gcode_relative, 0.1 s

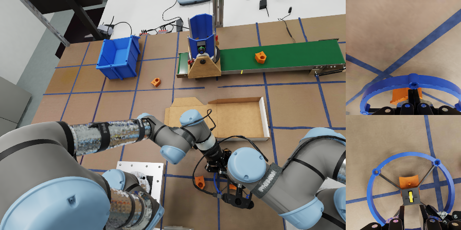R 69 -70 112, 1 0 -100, 16 99 1, 22. L 104 -34 46, -43 -39 -81, 68 -73 -1, 3. Camera -2 2 859, 40 24 -89, 9 -97 -22

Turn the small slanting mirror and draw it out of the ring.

T1 G91 G1 X0.1 Y0.4 Z2.3 A0.0 B0.0 C0.0 S21.9
T2 G91 G1 X-0.4 Y-0.1 Z0.9 A0.0 B0.0 C0.0 S0.2
